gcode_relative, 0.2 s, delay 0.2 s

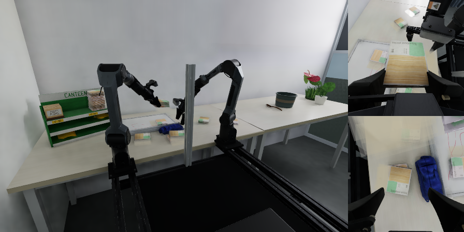R 204 -95 108, 3 38 -92, 99 -14 -2, 99. L 261 41 214, 10 -66 -74, -99 -13 -1, 69. Camera -714 328 519, 86 -36 -36, -38 -93 1

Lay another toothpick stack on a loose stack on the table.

T1 G91 G1 X-5.0 Y0.1 Z-2.6 A-0.6 B0.1 C-0.1 S99.8
T2 G91 G1 X11.4 Y41.1 Z14.1 A-0.3 B-0.8 C13.9 S59.0
